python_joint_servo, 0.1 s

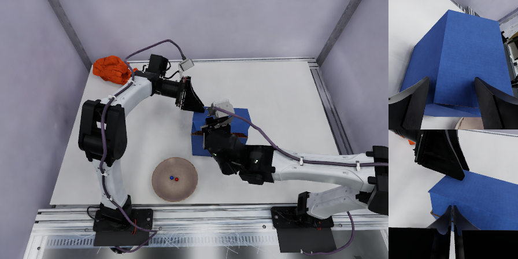R joints 72 79 57 -2 53 22, 236 15 238, 93 28 -24, 27 -96 -5, 0. L joints -17 113 88 -33 77 15, 344 30 192, -15 -97 -19, -75 -1 67, 64. Camera -137 47 855, 50 1 -86, -1 -100 -2
right.servo_j([1.253, 1.381, 0.990, -0.038, 0.930, 0.392])
right.gripper.move(0.000)
left.servo_j([-0.295, 1.977, 1.533, -0.572, 1.337, 0.253])
left.gripper.move(0.064)

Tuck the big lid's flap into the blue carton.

right.servo_j([1.238, 1.397, 0.953, -0.028, 0.930, 0.373])
left.servo_j([-0.295, 1.977, 1.533, -0.570, 1.337, 0.253])
